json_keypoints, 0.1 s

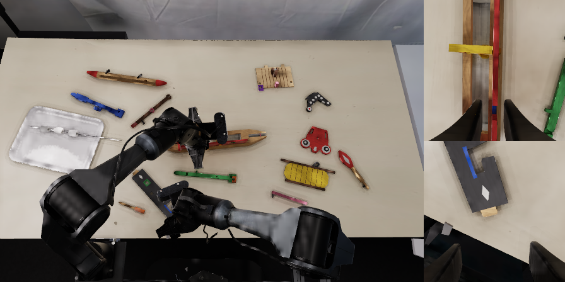R 84 56 63, -9 8 -99, 45 -89 -11, 57. L 308 10 108, 19 -24 -95, -98 -11 -17, 16. Camera 7 2 933, 34 -2 -94, 0 -100 2
{"right": {"points": [94.2, 45.9, 182.5, 66.7, 90.2, 67.7, 101.3, 21.7, 58.9]}, "left": {"points": [285.2, 39.2, 222.1, 290.4, 8.5, 104.9, 325.4, 12.4, 110.8]}}

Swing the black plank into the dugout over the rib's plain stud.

{"right": {"points": [100.5, 68.8, 180.8, 72.3, 105.2, 63.2, 118.2, 41.5, 58.8]}, "left": {"points": [285.1, 39.1, 222.1, 290.0, 8.5, 104.7, 325.9, 12.4, 110.9]}}
